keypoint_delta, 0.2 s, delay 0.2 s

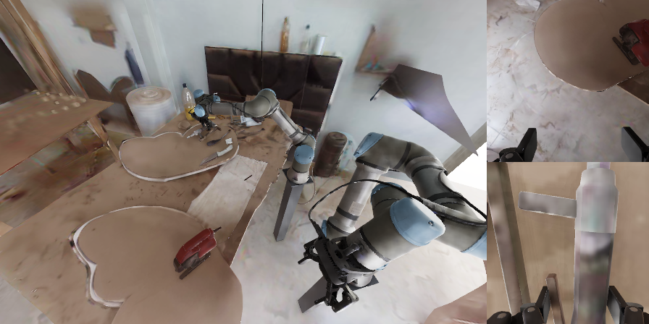R -302 895 1315, 3 100 4, -76 0 65, 62. L 174 575 134, -48 87 -11, -23 0 97, 88. Camera 1005, 0 70 72, 100 0 0

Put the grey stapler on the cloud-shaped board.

R500526500470500526531500474 L500500500
